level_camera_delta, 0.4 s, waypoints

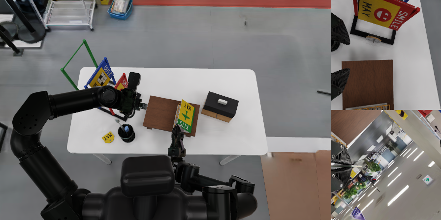R 89 1148 369, 5 -15 99, 70 -70 -15, 3. L -121 1034 442, 7 94 33, 98 0 -21, 47. Camera 1315, 2 93 37, 100 -2 0

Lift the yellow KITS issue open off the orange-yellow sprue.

R538476491510501549497 L500500500500500500501
